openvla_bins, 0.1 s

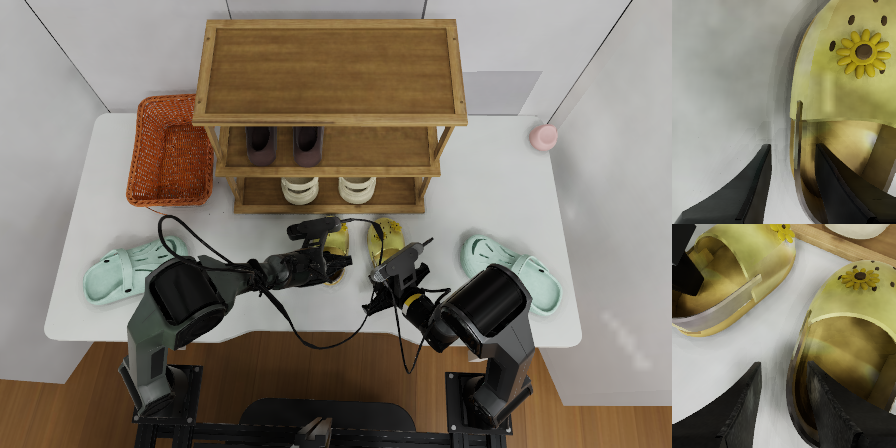R 96 114 1013, -43 -29 85, 82 -53 24, 31. L -47 95 1026, 2 11 99, 98 -18 0, 33. Camera 1021, -1 -37 -93

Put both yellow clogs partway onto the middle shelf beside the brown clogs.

128 128 128 128 128 128 83 127 125 115 129 128 130 86
